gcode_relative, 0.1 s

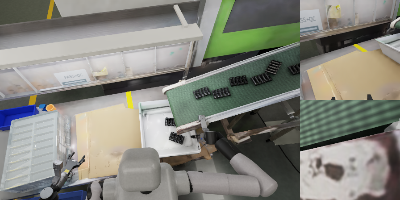R 326 -379 131, 36 4 -93, -7 -99 -7, 55. L 247 430 207, 87 -33 -37, -37 -93 -4, 70. Camera -98 -19 1334, 54 -4 -84, -9 -100 -1

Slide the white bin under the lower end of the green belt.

T1 G91 G1 X-2.2 Y-0.9 Z4.1 A0.0 B0.0 C0.0 S57.0
T2 G91 G1 X0.0 Y0.0 Z0.0 A0.0 B0.0 C0.0 S70.4
